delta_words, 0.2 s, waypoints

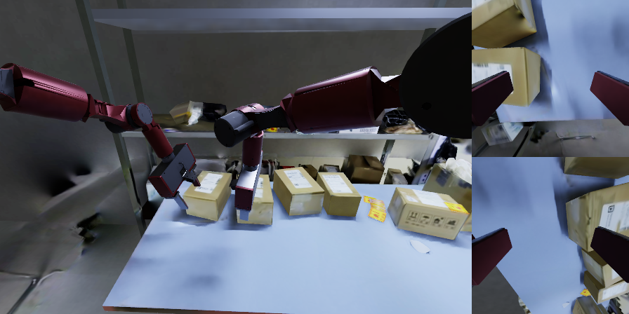R 36 397 493, -1 98 21, 24 -20 95, 92. L -148 400 545, 30 94 13, -25 21 -94, 91. Base. Head 0 26. Camera 572, 0 44 90, 100 0 0

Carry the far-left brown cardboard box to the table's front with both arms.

R right 0 close 1 L right 0 tipaway 0 open 1 B509504500
